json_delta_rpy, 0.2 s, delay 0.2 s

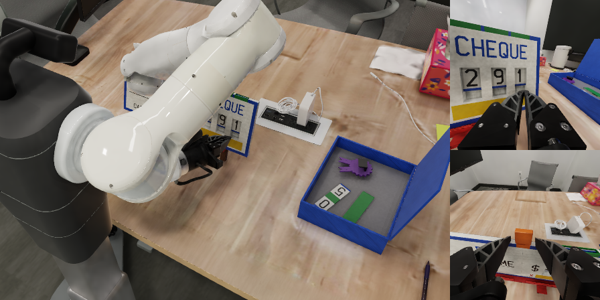R 465 -7 226, 77 10 -63, 12 -99 -2, 46. L 399 -163 114, 91 -37 -20, -36 -93 11, 0. Camera -346 -552 1009, 59 31 -74, 47 -88 0

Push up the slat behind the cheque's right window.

{"right": {"position": {"x": -4.9, "y": -43.8, "z": 13.2}, "rotation": {"roll": -0.3, "pitch": 1.9, "yaw": -1.8}, "grip": 0.57}}
